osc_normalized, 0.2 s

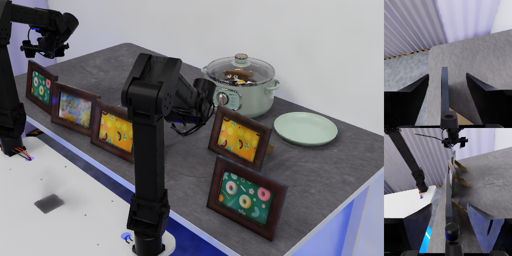R 250 -29 160, -15 96 -26, 96 8 -27, 61. L 256 551 164, -6 81 -58, 97 -9 -22, 65. Camera -496 -897 772, 63 59 -50, 68 -73 1

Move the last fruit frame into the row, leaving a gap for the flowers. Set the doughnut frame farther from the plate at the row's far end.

[0.001, -0.002, -0.001, 0.000, 0.000, 0.000, -0.40, -0.003, 0.003, 0.002, 0.000, 0.008, 0.000, -0.47]
